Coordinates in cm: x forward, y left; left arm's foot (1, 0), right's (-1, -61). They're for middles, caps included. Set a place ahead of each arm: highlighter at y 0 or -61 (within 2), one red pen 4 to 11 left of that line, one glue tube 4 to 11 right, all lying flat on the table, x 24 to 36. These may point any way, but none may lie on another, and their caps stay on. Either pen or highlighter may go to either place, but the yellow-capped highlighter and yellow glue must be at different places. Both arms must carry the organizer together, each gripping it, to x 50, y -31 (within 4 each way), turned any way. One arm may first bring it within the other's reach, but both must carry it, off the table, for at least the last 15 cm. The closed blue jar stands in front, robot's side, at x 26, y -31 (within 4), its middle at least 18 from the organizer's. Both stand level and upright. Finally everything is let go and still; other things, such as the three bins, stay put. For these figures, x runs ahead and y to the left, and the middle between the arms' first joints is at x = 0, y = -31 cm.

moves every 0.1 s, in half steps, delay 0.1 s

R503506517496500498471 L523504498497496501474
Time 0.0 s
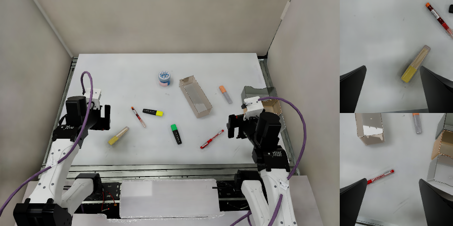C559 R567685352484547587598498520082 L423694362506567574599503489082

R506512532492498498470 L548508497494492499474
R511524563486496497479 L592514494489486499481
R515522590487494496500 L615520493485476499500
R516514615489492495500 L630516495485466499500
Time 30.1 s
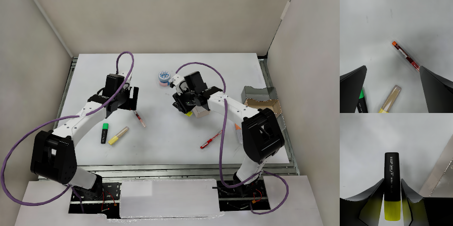C559 R514708383451576543570505571025 L449701391513571569598502480081

R669460515515560501490 L587496599515514492500
R664468512513558497490 L584496591513516493500
R659476508511554496490 L583498586512516495500
R650484503509550496490 L578498577511518496500
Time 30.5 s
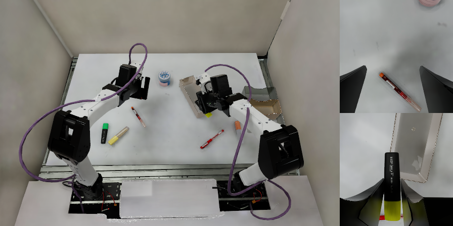C559 R539705383465574557587504549025 L461702407518566573597501475081

R645490500507548495490 L576500571509518496500
R628508499507544495490 L572502562507518495500
R614522501507542495490 L567502558507518495500
R589542502507538495490 L562504551506516496500
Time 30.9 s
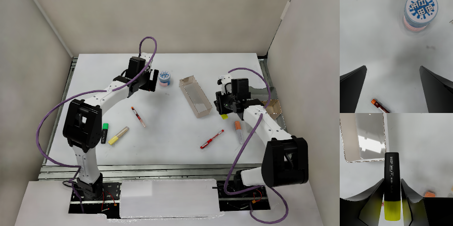C559 R559707381478575563596504529025 L471703419523563574595501469081

R570550508510536494490 L560504545506516496500
R548550515512532495490 L557504542504514497500
R536550522513532493490 L554506536504514497500
R530544526513528493490 L548506528501514498500
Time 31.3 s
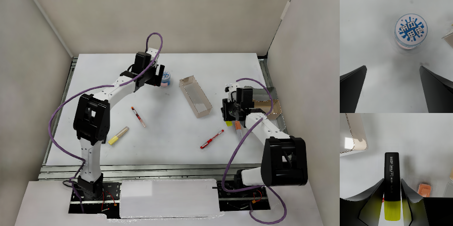C559 R566718378487576564599504515025 L478703428528560575594501465081

R527538527513524493490 L541510520498514499500
R522526527514518494490 L536512513498512499500
R518518527514514494490 L532514507497510501500
R515510523513510493490 L529516501496510500500
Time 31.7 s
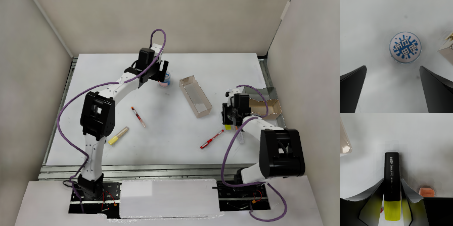C559 R569727379493576565600503507025 L483702434531557576592501462081

R513504522512508495490 L528514498496510500500
R515498519510508494490 L521514493496508500500
R513498513505508494490 L517514488495508502500
R515496510504508493490 L515514487495506502500
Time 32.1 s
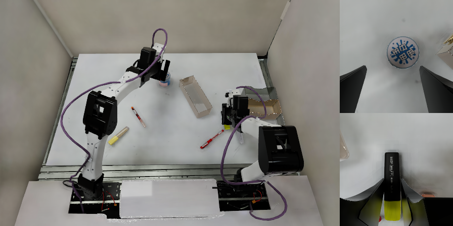C559 R569729381493574567600503506025 L484703436532557576592501460081

R514496507504508493490 L515512487495506502500
R515496505504508493490 L515512487495506502500
R515496505504508493490 L513514487495506502500
R515496505503508495490 L512514488495506502500
